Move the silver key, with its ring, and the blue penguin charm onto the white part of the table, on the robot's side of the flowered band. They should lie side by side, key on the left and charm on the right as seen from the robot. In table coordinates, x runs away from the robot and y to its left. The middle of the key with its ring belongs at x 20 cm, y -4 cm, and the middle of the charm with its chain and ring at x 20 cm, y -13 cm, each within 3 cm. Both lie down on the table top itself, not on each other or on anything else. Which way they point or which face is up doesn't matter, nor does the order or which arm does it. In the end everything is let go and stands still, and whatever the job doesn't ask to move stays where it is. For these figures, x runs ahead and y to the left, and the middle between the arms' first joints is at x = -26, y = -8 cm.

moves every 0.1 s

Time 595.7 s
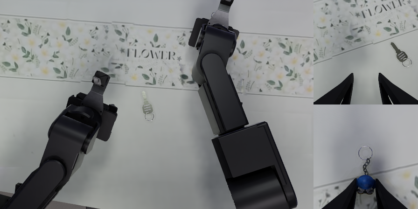C585 R537693314514590541595499470028e557645224 L470678268518590540592499462041e409649193

R500501500500500500494 L501497500
R500501500500500500494 L503499498
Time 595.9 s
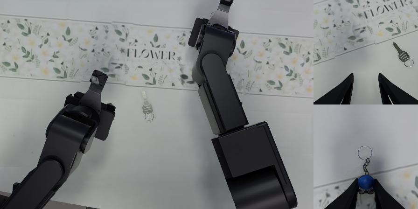C585 R537693314514590541595499470026e557645224 L470678268517590541592499462041e408649193

R500501500500500500494 L503499499
R499501499499500500495 L503499499
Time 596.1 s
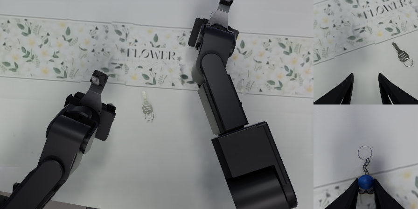C585 R537693314514590541595499470025e557644224 L470678268517590541592499462041e408649193

R500501499499500500495 L502499499
R501500500500500500507 L502499499
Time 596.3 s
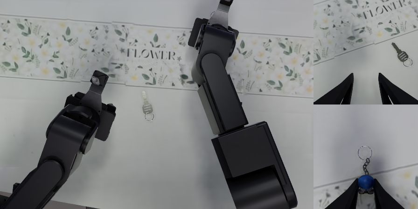C585 R537693314514590541595499470025e557644225 L470677268518590541592499461041e408649193

hold
hold
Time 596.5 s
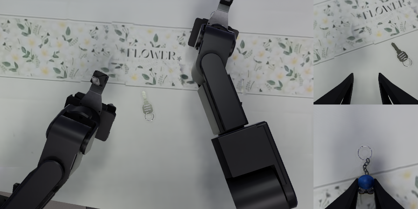C585 R537693314514590541595499470025e557644225 L470677268518590541592499461041e408649193

hold
R498493497500498500504
R497485493500497500500
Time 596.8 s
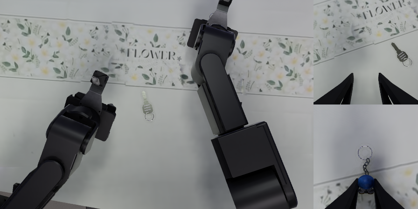C585 R535692313512592538596499471025e557645224 L470677268518590541592499461041e408649193

R494478484502493500500
R495475477504490499500
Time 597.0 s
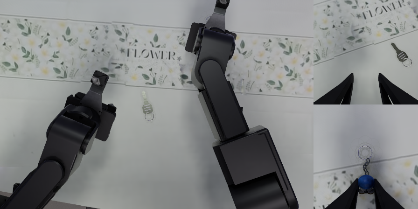C585 R533689309510592538597499476025e560648221 L471677268518589541592499461041e408649193

R490477465505485500500
R484479456504481500500e532525469
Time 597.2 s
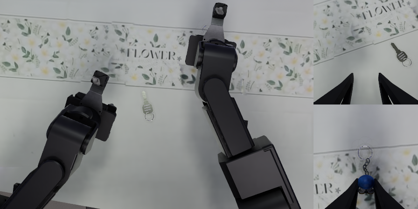C585 R531687300505592538599500487025e565653216 L471677268518589541592499461041e408649193

R481483450505480500500e532523467
R480486448505478501500
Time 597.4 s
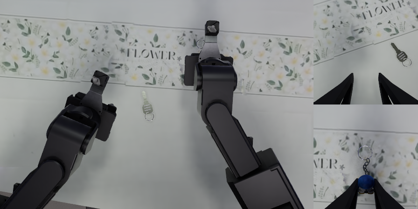C585 R528685290500592540600499502025e571657210 L471677268518589541592499461041e408649193

R479492446504479502500
R480496447504480502500
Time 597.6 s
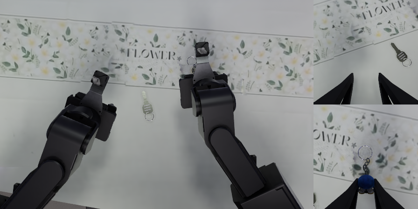C585 R524685280493591540599500516025e575661203 L471677268518589541592499461041e408649193

R483501454503483501500
R486505460502486501500
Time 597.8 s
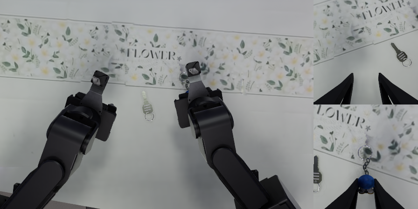C585 R521686271488591540596500527025e579664198 L471677268518589541592499461041e408649193

R489508470501489501500e516503486
R493510476502491500500e516501490
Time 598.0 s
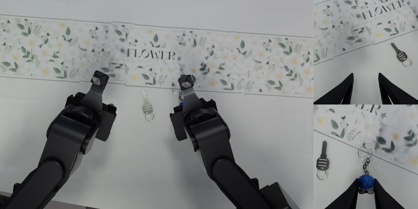C585 R519689266485591539594501534025e581664196 L471677268518589541592499461041e408649193

R499508486502494499500
R498507488500497501500
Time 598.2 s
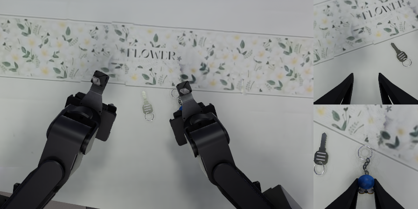C585 R519691264484591539593500537025e583664195 L471677268518589541592499461041e408649193

R498502493
R499499496
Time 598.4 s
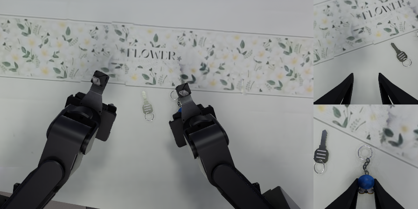C585 R518692263484591538593501537025e583665194 L471677268518589541592499461041e408649193

R500498497
R500498497
R500498497
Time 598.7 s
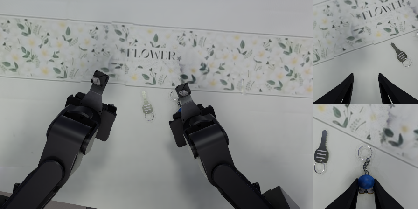C585 R518692263484591538593501537025e583665194 L471677268518589541592499461041e408649193

R500498497
R500498498
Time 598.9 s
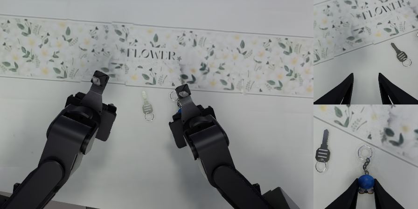C585 R518691262483591538593501538025e583665194 L471677268518589541592499461041e408649193

hold
hold
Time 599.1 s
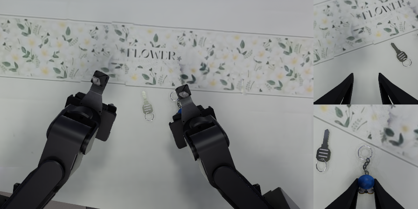C585 R518691262483591539593501538025e583665194 L471677268518589541592499461041e408649193

hold
R501502500
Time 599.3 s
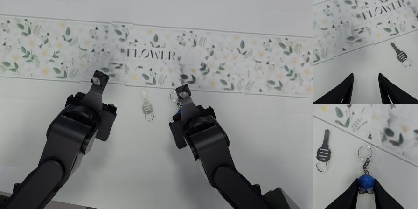C585 R518691262483591539592501538025e583665193 L471677268518589541592499461041e408649193

R501505500
R501507500
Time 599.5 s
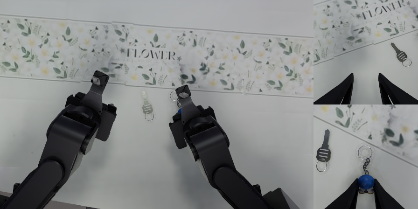C585 R518691262483590539592501538025e583665193 L471677268518589541592499461041e408649193

R501508499
R501509500e505496504
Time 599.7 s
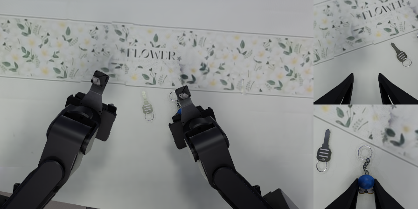C585 R517692262482590540592502538025e584665193 L471677268518589541592499461041e408649193

R501510500e505496505
R504509502
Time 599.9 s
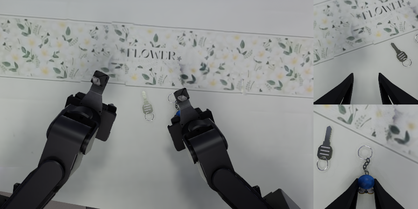C585 R517693261481590540592502539025e584665193 L471677268518589541592499461041e408649193

R500500500500500500500
hold
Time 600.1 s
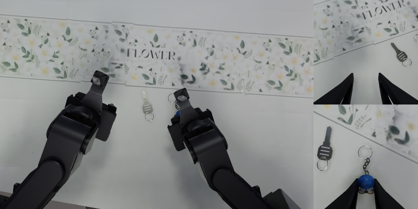C585 R517693261481590540592502539025e584665193 L471677268518589541592499461041e408649193

hold
hold
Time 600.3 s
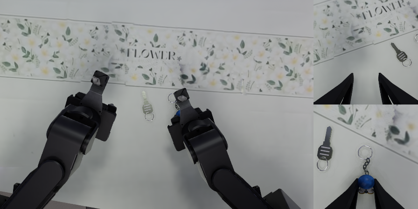C585 R517693261481590540592502539025e584665193 L471677268518589541592499461041e408649193

R501500501500500500516
R501499501500500500517
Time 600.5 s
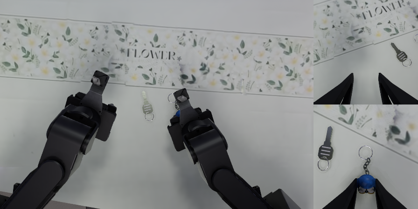C585 R517693261481590540592502539033e585665193 L471677268518589541592499461041e408649193

R501496501500500499512
R502492502
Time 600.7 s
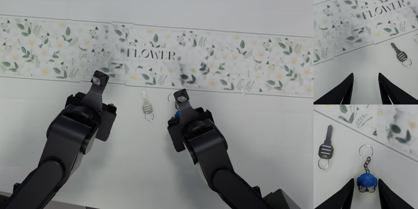C585 R517693260481590539592502539040e585664193 L471677268518589541592499461041e408649193

R505478503
R508464505e513486517
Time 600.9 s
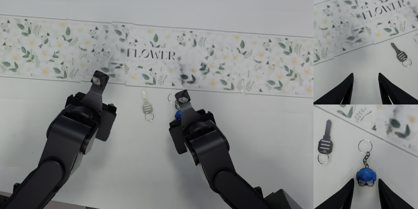C585 R519691259482592536592503539040e586663194 L471677268518589541592499461041e408649193

R516453510504500502500e523481520
R524451511505499501500
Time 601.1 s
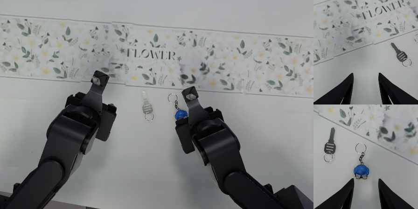C585 R522683260482591537592502539040e591660198 L471677268518589541592499461041e408649193

R528458508504500500500
R525462507503501501500
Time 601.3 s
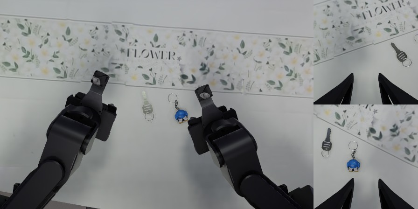C585 R528677260483591537592502539040e596657199 L471677268518589541592499461041e408649193

R513472508504500502500e518483511
R503483507504500502500e511487510
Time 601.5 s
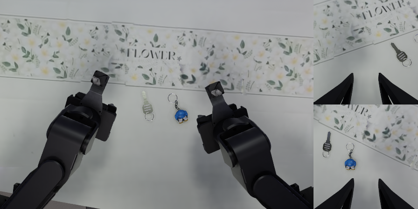C585 R531673261481591538592503538040e599655200 L471677268518589541592499461041e408649193

R500492505
R497494503
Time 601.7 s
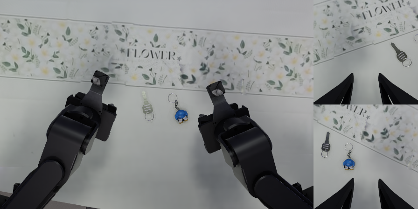C585 R531673261482591538592502539040e600654200 L471677268518589541592499461041e408649193

R497494503
R497494503
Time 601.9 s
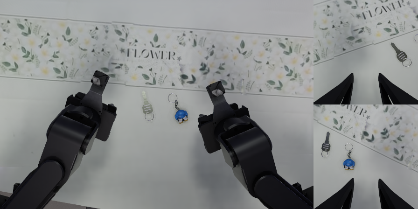C585 R531673261482591538592502539040e600654201 L471677268518589541592499461041e408649193

R497494503
R498495503
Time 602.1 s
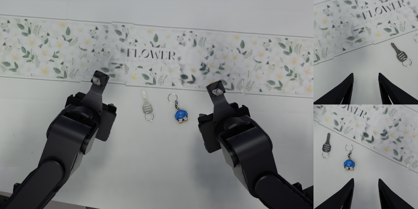C585 R531672262482590539592502539040e600653201 L471677268518589541592499461041e408649193

R499497502
hold
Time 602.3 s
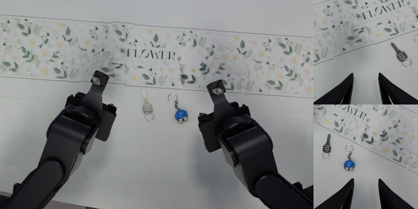C585 R531672262482590539592502539040e600653201 L471677268518589541592499461041e408649193

hold
hold
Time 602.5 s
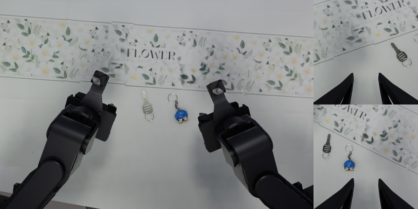C585 R531672262482590539592502539040e600653201 L471677268518589541592499461041e408649193

hold
hold
